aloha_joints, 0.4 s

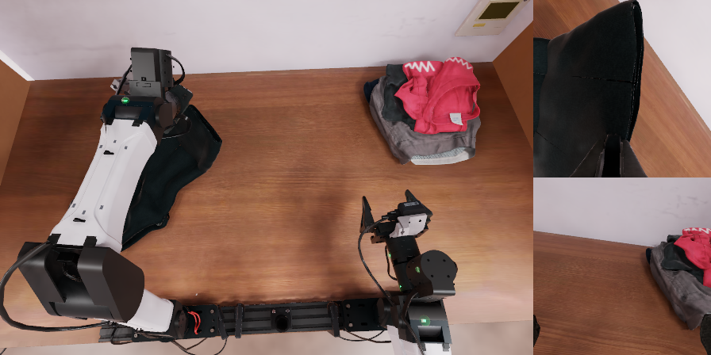R joints -4 2 1 -6 -7 -8, 243 -244 179, 99 6 -13, 8 -99 12, 91. L joints -7 102 91 -40 -11 -56, 481 229 235, 65 12 -76, 64 -63 45, 9. Camera 71 28 797, 35 -1 -94, -4 -100 0
[-0.127, 1.783, 1.595, -0.690, -0.191, -0.969, 0.10, -0.064, 0.028, 0.011, -0.102, -0.129, -0.134, 1.00]

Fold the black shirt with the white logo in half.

[0.034, 1.633, 1.795, -0.836, 0.069, -0.944, 0.00, -0.064, 0.028, 0.011, -0.102, -0.129, -0.134, 1.00]
